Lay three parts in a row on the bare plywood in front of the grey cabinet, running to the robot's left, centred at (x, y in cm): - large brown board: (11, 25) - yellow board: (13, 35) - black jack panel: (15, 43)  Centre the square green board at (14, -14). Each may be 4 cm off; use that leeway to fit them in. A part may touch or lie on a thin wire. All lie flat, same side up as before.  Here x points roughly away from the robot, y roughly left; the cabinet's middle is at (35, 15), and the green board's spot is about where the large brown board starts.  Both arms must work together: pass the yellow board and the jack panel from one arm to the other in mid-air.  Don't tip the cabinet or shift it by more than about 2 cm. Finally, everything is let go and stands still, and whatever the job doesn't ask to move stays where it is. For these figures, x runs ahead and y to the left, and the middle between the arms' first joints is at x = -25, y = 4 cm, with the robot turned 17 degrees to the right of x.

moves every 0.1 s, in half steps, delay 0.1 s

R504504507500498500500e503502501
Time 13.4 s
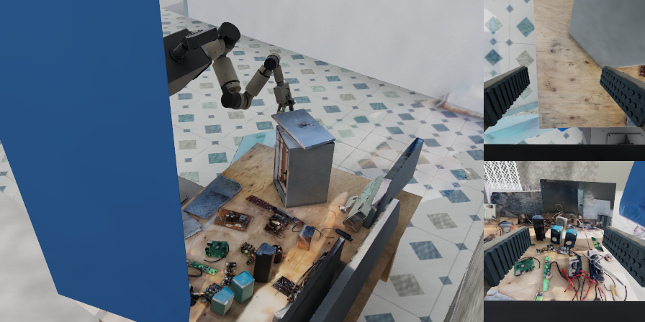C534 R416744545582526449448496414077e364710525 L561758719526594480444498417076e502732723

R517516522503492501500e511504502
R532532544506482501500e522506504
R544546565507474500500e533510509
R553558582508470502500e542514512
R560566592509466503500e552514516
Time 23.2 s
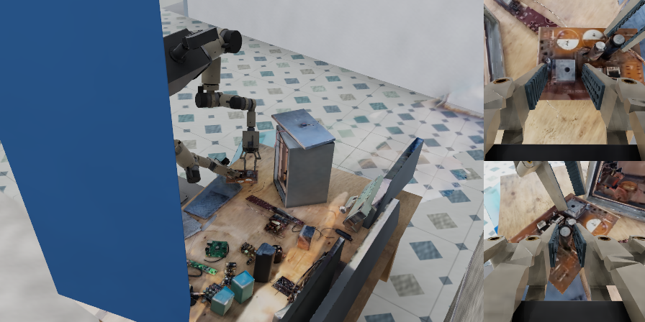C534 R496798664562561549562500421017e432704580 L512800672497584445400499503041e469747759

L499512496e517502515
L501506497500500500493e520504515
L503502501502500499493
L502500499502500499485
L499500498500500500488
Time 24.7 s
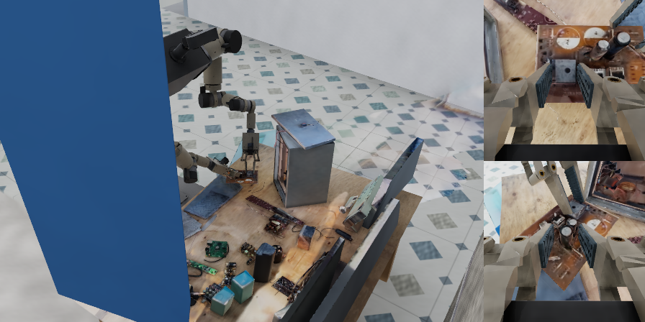C534 R495796663562561549562501421029e431704577 L511801671498584446400499503029e473748762

R496494498
R493490493500500500516 L499494503
R488482489500500500516 L502488506e510500508
R487480487499500498540 L502486506e511500509
R488480489499498498532 L502486506
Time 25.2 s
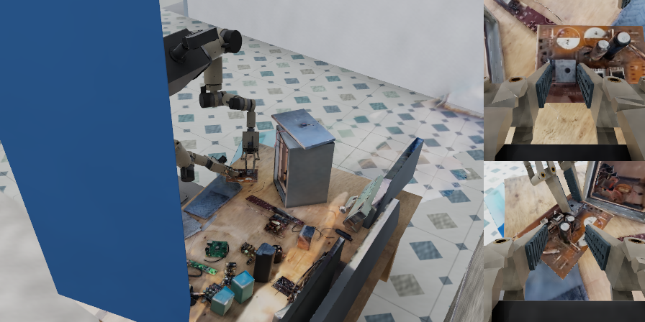C534 R493793661562561549561501421049e432701575 L512800672498584446400499503029e474748763

R494490495500498500520 L501492504
hold
hold
hold
L503506508501502502490e505500504
L512526533503508501490e516502520
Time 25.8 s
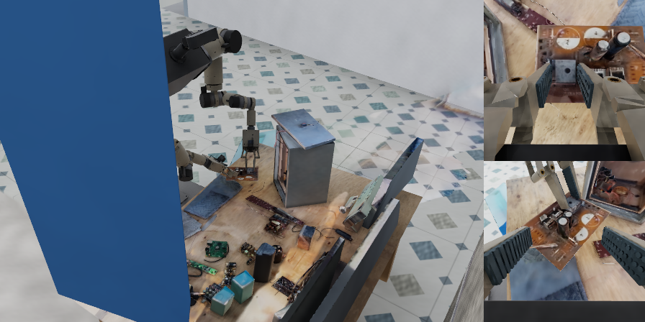C534 R492791660562561549562500422075e432699573 L512799673497584446400498503029e476748766

L530542562504514499490e527502540
L542550583507518500490e538500549
L551546593504518499490e544496557
L557534594501516497490e542492561
L554520584498514497490e537490555
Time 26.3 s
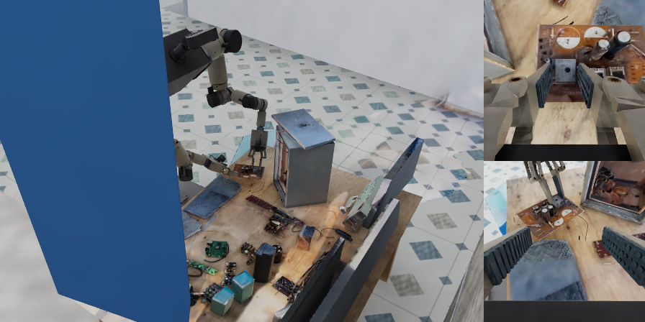C534 R492791660562561549562500422075e432699573 L523810695489586450402499520029e484747777

L547510565496510498490e529490543
L531504539e517494525
L513500515e506498508
hold
hold
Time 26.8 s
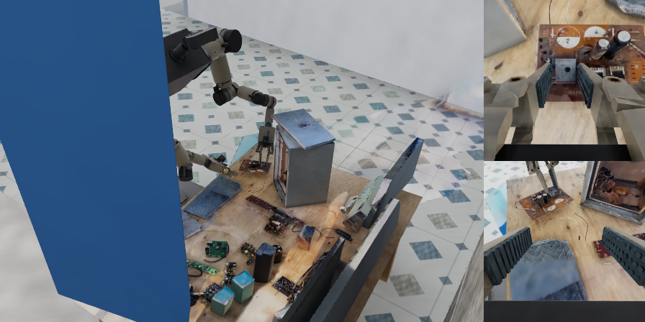C534 R492791660562561549562500422075e432699573 L529812704487585449403500524029e489746784

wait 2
L500510500
L500520500
L498522501
L498522501502500499490
L498520501
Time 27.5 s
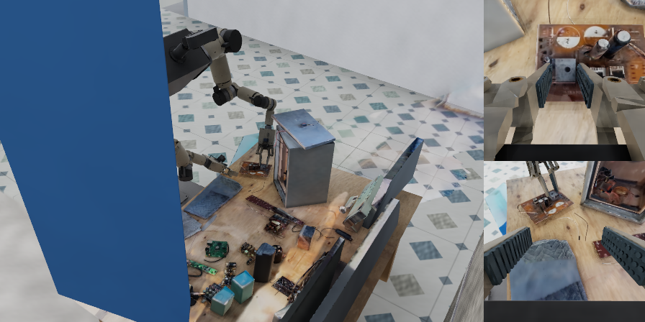C534 R492791660562561549562500422075e432699573 L530816704488585449403500524029e488746784

L498518501
L500514500
L500512500
L500506500500500500514
hold
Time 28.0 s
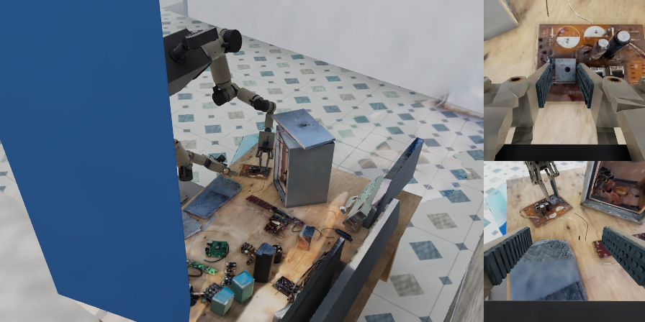C534 R492791660562561549562500422075e432699573 L530820705488585449403500524030e488746783

L500498500500500500511
hold
L499490503
L501480504
L502478506500500500505
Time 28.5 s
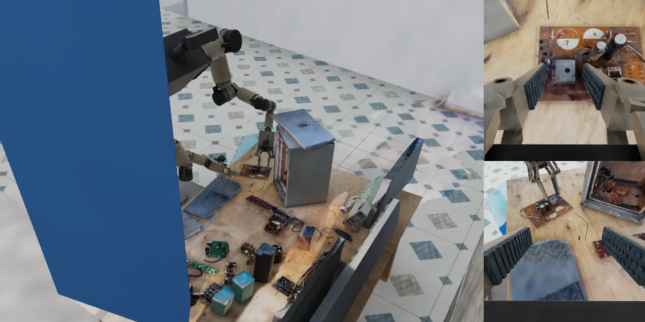C534 R492791660562561549562500422075e432699573 L530818705488585449403500524041e488746784

L502478506500500500506
L502478506500500500516
L502478506500500500513
L502480506500500500526
L502480506500500500519
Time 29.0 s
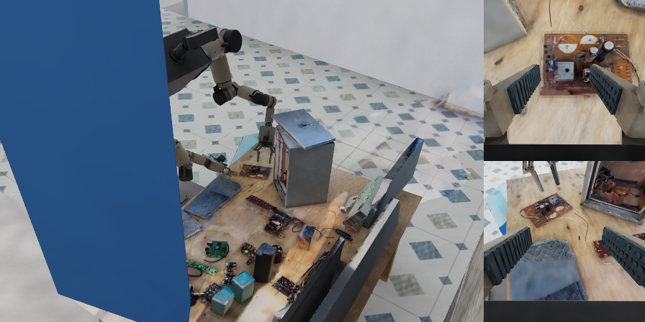C534 R492791660562561549562500422075e432699573 L530811707488585449403500524063e489746785

L501488504500500500513
L499496503
hold
hold
hold
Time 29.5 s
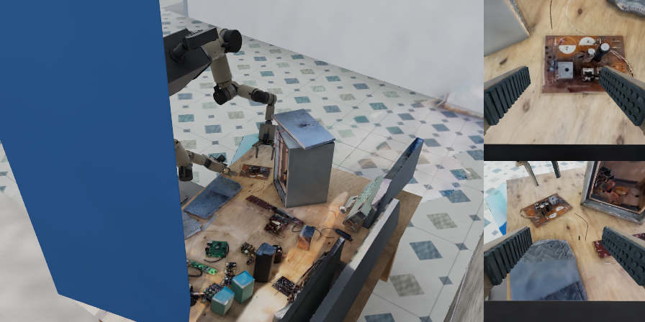C534 R492791660562561549562500422075e431699570 L530810707488585449403501524075e489745786

R500508486498502501500e497500492
R499526445495504506500e490502471
R496546394490506514500e478504440
R491560351486510519500e467502419
R481564319485514520500e453500406
R470558298485514520500e442494400
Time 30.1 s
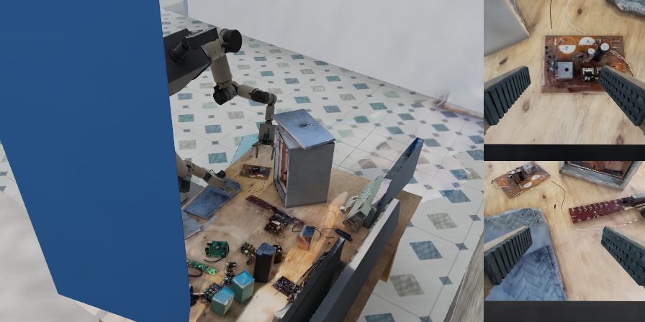C534 R489804628556574538556500417075e424699556 L530810707488585449403501524075e489745786

R457548290486514522500e432486399
R448534299487514521500e427482407
R444520314490514517500e426478420
R445510344491512516500e435476436
R455502383493508512500e450478454
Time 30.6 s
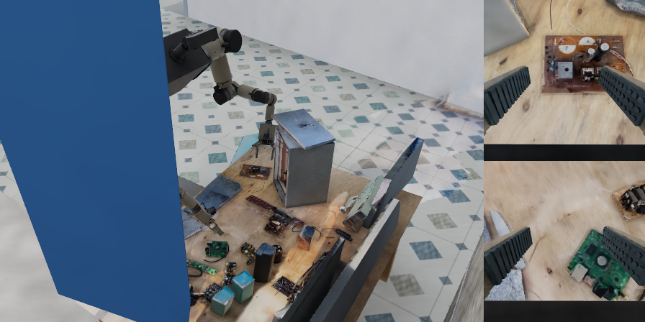C534 R476813580545586524547500412075e408696534 L530810707488585449403500524075e489745786

R474498433496506505500e468488474
R490498475e489496491
R498500497
hold
hold
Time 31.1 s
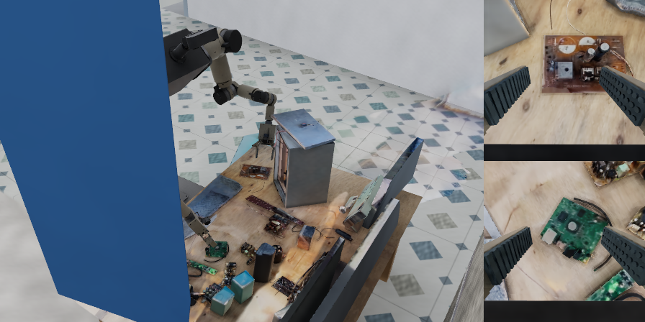C534 R471813567543588520544500410075e401693529 L530810707488585449403500524075e489745786

hold
R500512500
R501524502
R501526504
R502524503
R504524502
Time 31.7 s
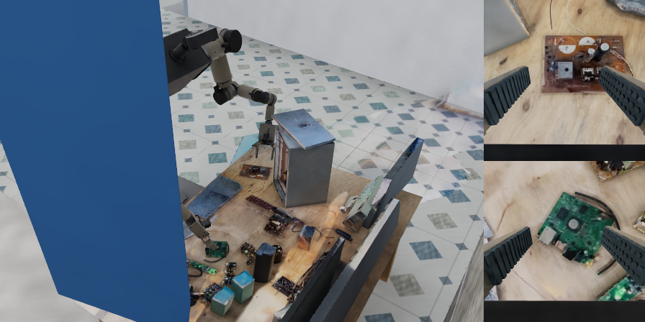C534 R471817567543588520544499410075e401697530 L530810707488585449403500524075e489745786

R505526504
R503522505
R502516503
R503508501502502499493
R501502502502502499493
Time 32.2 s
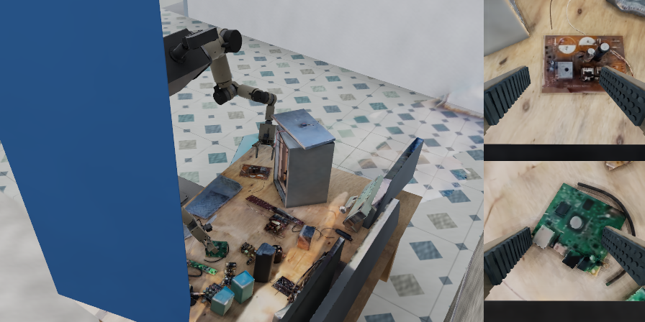C534 R472823568543588520543500410074e401703532 L530810707488585449403500524075e489745786

R500502500500500500488
R500500500500500500492
R501500502500500500490
R503500501500500500490
R500500500500500500487
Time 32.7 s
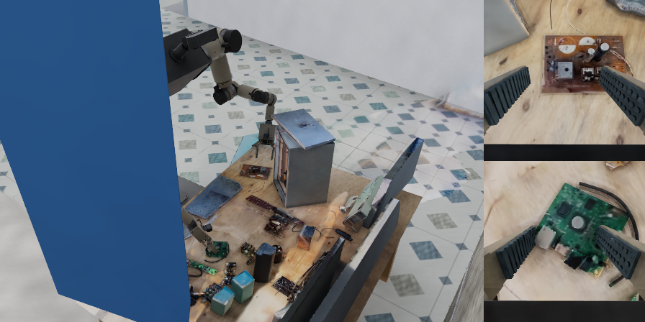C534 R472823568543588520543500410066e400703532 L530810707488585449403500524075e489745786

R500500500500500500487
R501490502500500500487
R500480500
R501476497
R502476499
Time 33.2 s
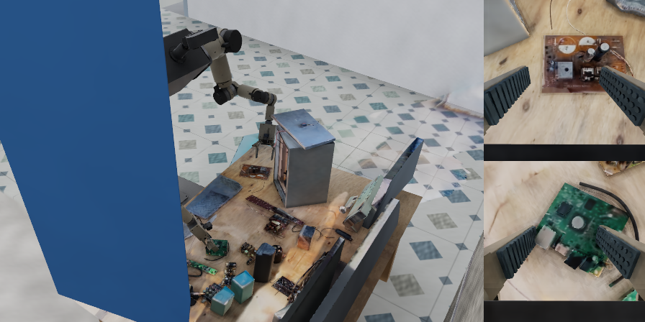C534 R472820568543588520543500410066e401701531 L530810707488585449403500524075e489745786

R500476500
R499476498
R501476497
R502476499
R500476500
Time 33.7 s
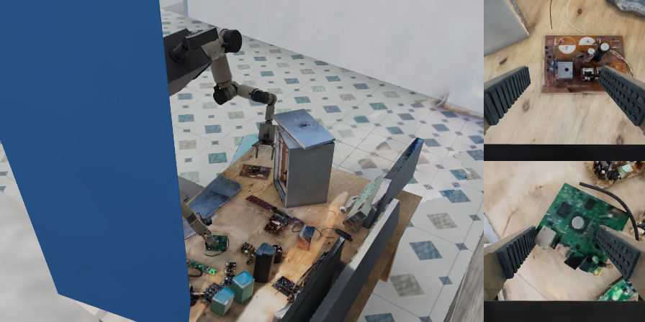C534 R472813568543588520543500410066e402693529 L530810707488585449403500524075e489745786

R500476500
R500476500
R499476498
R501486497
hold
